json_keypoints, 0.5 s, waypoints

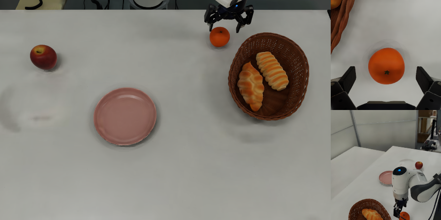R 370 305 82, 0 0 -100, 2 -100 0, 89. Camera 997 120 751, -42 0 -91, -6 100 3
{"arm": {"points": [370.1, 304.9, 201.8, 368.8, 359.2, 81.7, 371.0, 250.2, 81.9]}}

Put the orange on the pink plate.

{"arm": {"points": [353.5, 302.8, 136.6, 353.7, 357.1, 16.6, 353.6, 248.5, 16.6]}}
